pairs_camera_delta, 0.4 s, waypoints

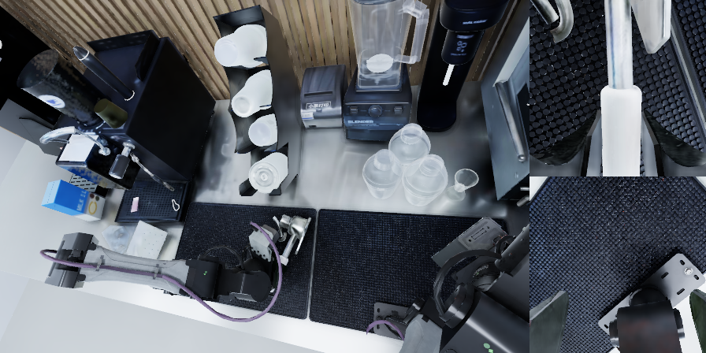R 355 163 462, 65 -5 75, 57 69 -45, 87. L 40 236 755, 68 -20 70, 73 28 -63, 27. Camera 810, -32 -41 -85

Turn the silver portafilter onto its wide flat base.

R: position x=+0 y=+0 z=+0 rotation rx=+0.0 ry=+0.0 rz=+0.1 | L: position x=-20 y=-16 z=-13 rotation rx=+19.9 ry=-1.8 rz=+27.0 grip=-16
